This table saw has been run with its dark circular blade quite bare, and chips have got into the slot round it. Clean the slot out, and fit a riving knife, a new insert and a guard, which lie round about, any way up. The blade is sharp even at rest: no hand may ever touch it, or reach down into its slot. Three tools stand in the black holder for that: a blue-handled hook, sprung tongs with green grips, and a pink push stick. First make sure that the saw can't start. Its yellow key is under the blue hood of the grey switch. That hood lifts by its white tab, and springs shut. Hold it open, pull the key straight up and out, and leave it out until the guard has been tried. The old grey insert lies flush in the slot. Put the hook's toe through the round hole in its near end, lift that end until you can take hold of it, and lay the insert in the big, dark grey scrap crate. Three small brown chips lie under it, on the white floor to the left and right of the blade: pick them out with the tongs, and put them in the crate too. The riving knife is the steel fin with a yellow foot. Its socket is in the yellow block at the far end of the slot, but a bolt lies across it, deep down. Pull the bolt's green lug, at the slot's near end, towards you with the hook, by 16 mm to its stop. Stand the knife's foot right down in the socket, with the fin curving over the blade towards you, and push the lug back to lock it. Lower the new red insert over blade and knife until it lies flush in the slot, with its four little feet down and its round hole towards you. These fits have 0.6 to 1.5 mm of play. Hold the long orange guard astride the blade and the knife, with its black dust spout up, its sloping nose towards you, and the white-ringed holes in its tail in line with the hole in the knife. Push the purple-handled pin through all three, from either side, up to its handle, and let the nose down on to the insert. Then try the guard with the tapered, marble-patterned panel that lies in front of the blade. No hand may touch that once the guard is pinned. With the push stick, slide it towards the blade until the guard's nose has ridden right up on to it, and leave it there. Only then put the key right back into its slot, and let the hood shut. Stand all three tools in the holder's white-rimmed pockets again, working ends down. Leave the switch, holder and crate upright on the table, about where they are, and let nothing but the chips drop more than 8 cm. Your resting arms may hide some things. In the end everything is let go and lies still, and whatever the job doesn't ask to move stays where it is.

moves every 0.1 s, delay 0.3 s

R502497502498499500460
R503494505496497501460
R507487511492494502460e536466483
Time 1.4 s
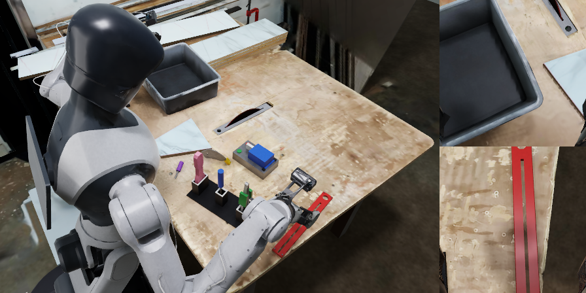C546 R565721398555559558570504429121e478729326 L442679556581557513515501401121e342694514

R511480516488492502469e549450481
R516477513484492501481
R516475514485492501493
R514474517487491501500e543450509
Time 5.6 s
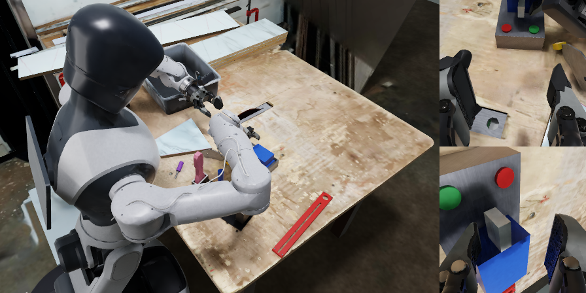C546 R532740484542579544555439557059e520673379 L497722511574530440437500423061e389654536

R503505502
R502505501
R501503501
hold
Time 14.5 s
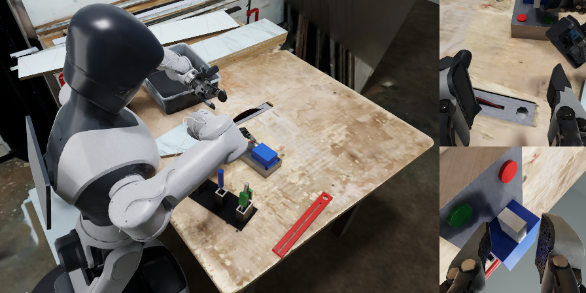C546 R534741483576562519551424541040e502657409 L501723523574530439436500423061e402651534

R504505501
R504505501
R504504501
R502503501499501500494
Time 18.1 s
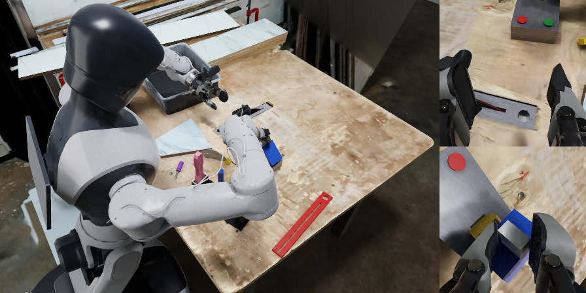C546 R543727478541571558585447504027e521659366 L503722522574530440437500423061e404649533

R506495492508500508500 L518504474500503501500
R507495491510500509500 L522505468500504501500
R504497494506501506500 L514504479
R505497494506501506500 L514506480501502500500
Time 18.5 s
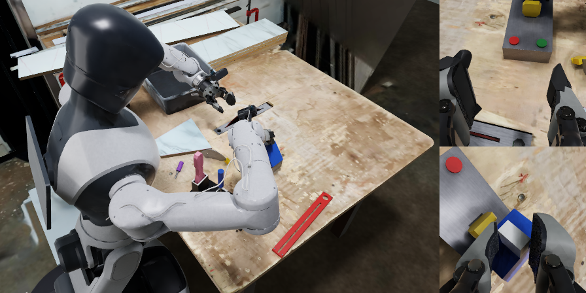C546 R545725476535568565589455499027e521661358 L511720512572531437434500425061e410647531

R506497492508500507500 L518510476501502501500
R507496491510501508500 L521510469500504501500
R505498493506501506500 L514508480e513509496
R505498493506501506500e498513486 L513512482e512512497
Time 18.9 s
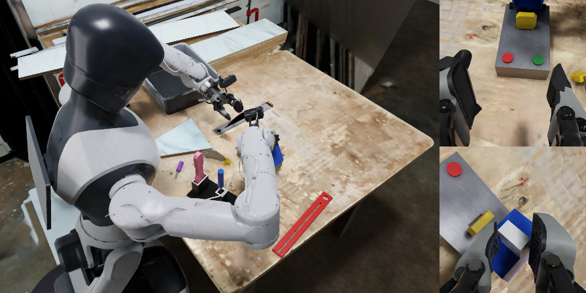C546 R547723473528564572593464495027e521664351 L518722503569532435432501427061e417648528

R506498492508500508500e497515484 L516516479500502501500
R507498491509500509500 L517519473500504501500
R506499493506501506500 L512514481
R505499494505501505500 L509514486
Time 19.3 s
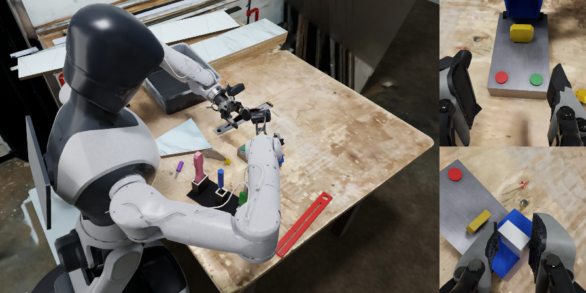C546 R550722471523558578596474492027e520668344 L525726494567532433429501429061e424652525

R504499495505501505500 L509514489500501501500
R504500495505501504500 L507514488
R503500496504500504500 L506511491
R503500496503500503500 L504509493
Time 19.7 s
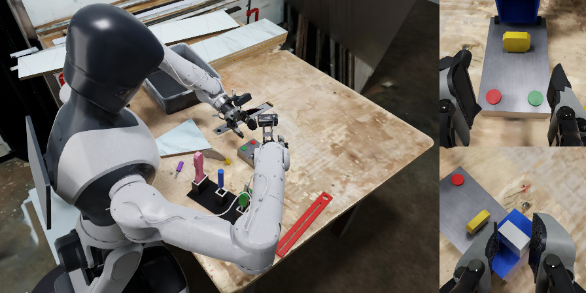C546 R551721468518553583598483490027e519672340 L530731487565533432428501431061e431656522

R503500497502501503500 L504507494
R502500498502501502500 L503506495500501500500e509502492
R502500498 L503505495e509501492
R502500498502500502500 L501507497
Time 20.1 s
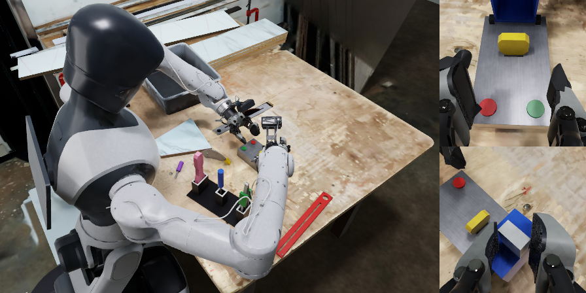C546 R553721467515549586599487489027e518673338 L533735484564533431427500432061e435660520

R502500498 L502505497
R502500498501501502500 L501506497
R501500498 L501504497
L501502498e505499495
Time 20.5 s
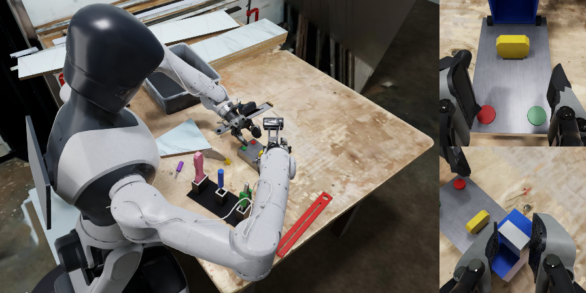C546 R553721467514548587599490489027e518674337 L534737482564533431426500432061e437660517

Le505499495
hold
hold
hold
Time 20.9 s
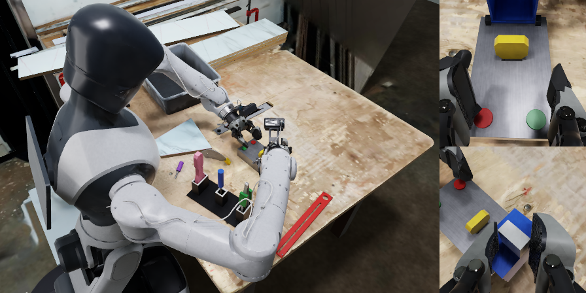C546 R553721466514547587599491489027e518674337 L534738481564533430426500432061e439661516

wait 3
L507504494500501500500
L512506489500502500500
L511508486
L509507489499502500500
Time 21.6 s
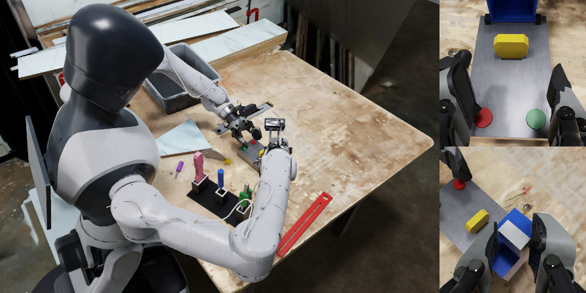C546 R554721466515547587599491488027e518674337 L535738481564533431426500432061e439661516

L506505492
L504504493e508502491
L503504494e508500490
L503505494
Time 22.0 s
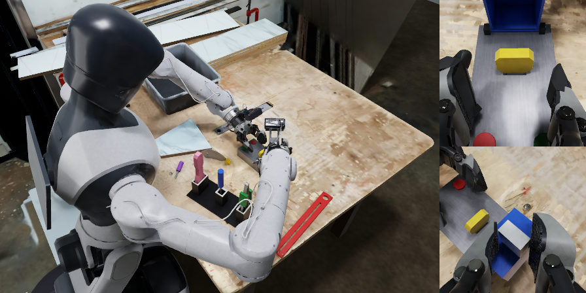C546 R554721466515547587599491488027e518674337 L540741477562533429425500434061e443665512

L503503496
L502504495
L502504495
L502503495
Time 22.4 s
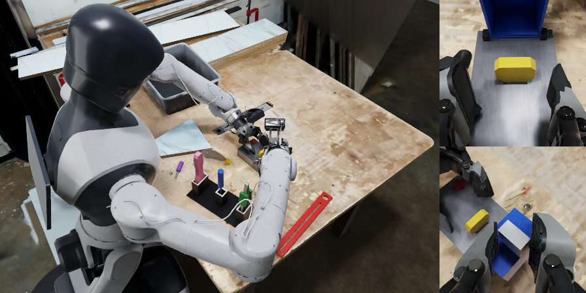C546 R554721466515547587599491488027e518674337 L542741475562532429424501434061e446666509

L501502496
L500502497500500501460e504498494
L500501498500500501460e504498494
L499501499500501500460
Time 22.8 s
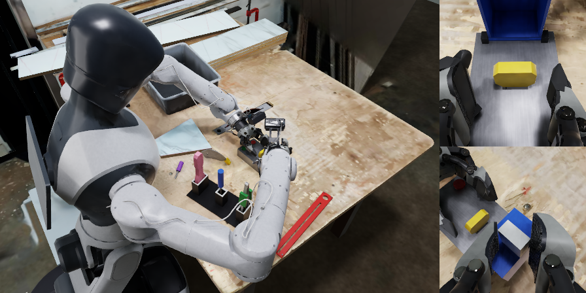C546 R554721466515547587599491488027e518674337 L543742473562532429424501434061e446667508

L499502500500500500465
L499502500500500501465
L499502500500500501465
L499502499
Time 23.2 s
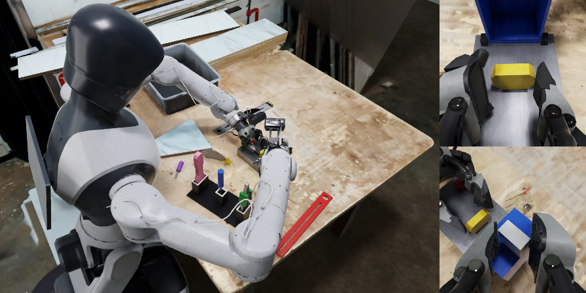C546 R554721466515547587599491488027e518674337 L543742473562532429424500434037e447667506

L499502499
L499502500
L499502500
L499501500
L499501500
L499502500
L499502500
L499502500
L499501500
L499501500
L499501500
L499502500
L499492500
L499481500
L498469502501501499490
L497464505503503499490
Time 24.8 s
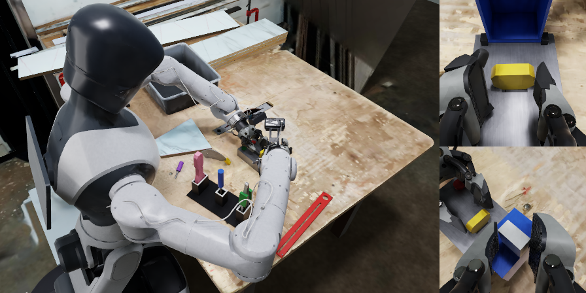C546 R554721466515547587599491488027e518674337 L543742473562533429425500434037e447666507

L498476505503502499490
L495488514508505499490
L488497522513510499490
L491492530515511497490
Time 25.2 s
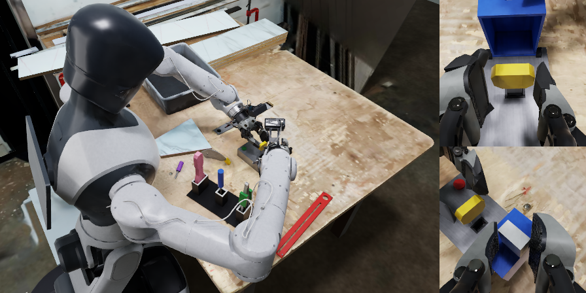C546 R554721466515547587599491488027e518674337 L543730475561534428423503436037e445657508

L492493530515511498490
L491495529515511498490
L491496529515511497490
L491497528515511498490
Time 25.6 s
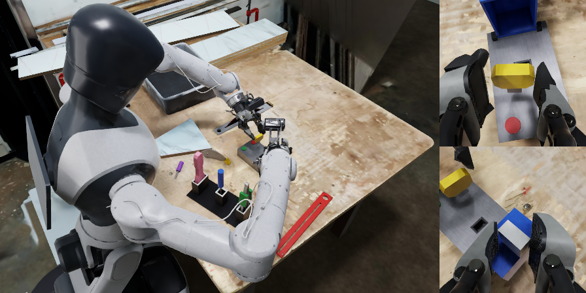C546 R554721466515547587599491488027e518674337 L538729483551547428415514449037e445654508

L491499528515511498490
R496500505495500495500 L491500528516511497490
R492501510489500490500 L490502528516511498490
R488502514486499488500 L490503527515512498490
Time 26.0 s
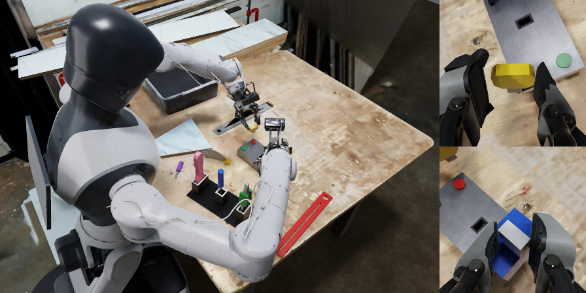C546 R554721466515547587599491488027e518673338 L533728496539563433408527472037e445653507

R488503514486499487500 L491504528515512498490
R488505514486500487500 L489506528515511498490
R488506514485500487500 L489506528515511498490
R488508514485499488500 L489505528515511499490
